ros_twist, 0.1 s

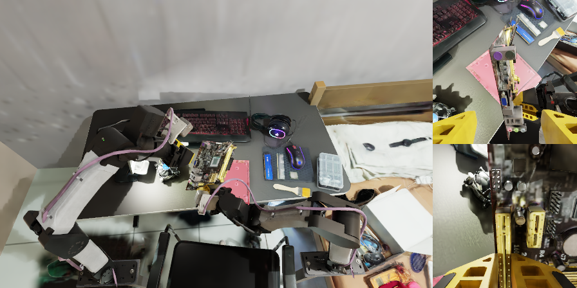R 250 40 133, 71 63 -32, 63 -37 68, 9. L 287 91 351, 34 -59 -73, -74 -65 18, 50. Camera -115 -6 972, 56 0 -83, -4 -100 -3

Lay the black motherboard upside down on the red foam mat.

right_twist: {linear: {x: 0.000, y: 0.006, z: -0.018}, angular: {x: 0.06, y: -0.09, z: 0.00}}
right_gripper: {position: 0.000}
left_twist: {linear: {x: 0.005, y: -0.021, z: -0.012}, angular: {x: 0.00, y: 0.00, z: 0.00}}
left_gripper: {position: 0.050}
